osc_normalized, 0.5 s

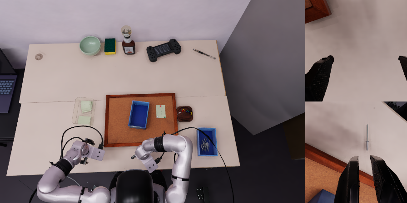R 183 -13 61, 0 -1 -100, -56 83 -1, 15. L 201 252 73, -1 1 -100, -96 27 1, 81. Camera 67 -46 1130, 35 -2 -94, -3 -100 1

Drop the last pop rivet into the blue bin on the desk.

[-0.003, 0.012, 0.003, 0.000, 0.000, 0.017, 0.62, 0.003, 0.012, 0.003, 0.000, 0.000, 0.000, -0.99]
